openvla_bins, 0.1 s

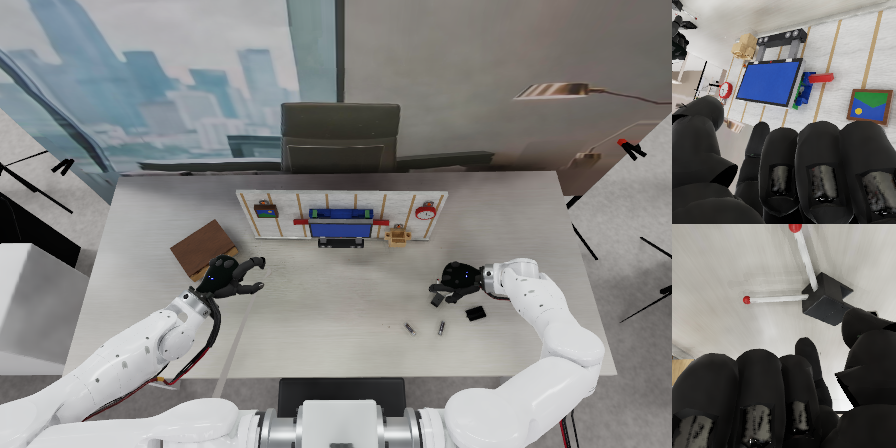R 318 212 1213, -29 74 60, 78 55 -30, 29, tips -20 -129 193, -10 -164 193, -19 -118 105, -9 -115 98, 5 -116 88. L -189 129 1009, 86 18 47, 3 -95 32, 31, tips -22 135 201, -15 169 194, -13 122 113, 1 121 103, 13 122 91. Camera 1233, -2 -45 -89

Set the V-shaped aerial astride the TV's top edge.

128 129 131 129 128 128 82 128 128 128 128 128 128 128 128 128 128 128 128 128 128 128 128 128 128 128 128 128 91 128 128 128 128 128 128 128 128 128 128 128 128 128 128 128
